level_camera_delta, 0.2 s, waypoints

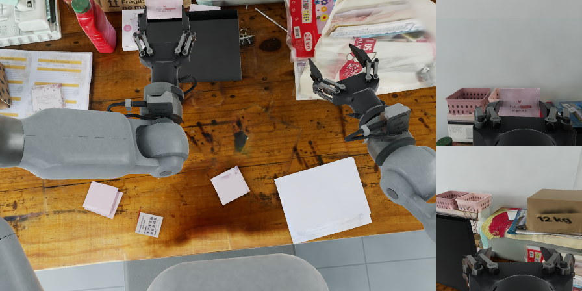R 219 993 436, -34 37 87, 93 0 36, 87. L -103 957 511, -3 9 100, 100 1 3, 69. Camera 1314, 0 97 25, 100 0 0

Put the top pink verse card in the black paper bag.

R500501500500500500501 L499502509502499499494
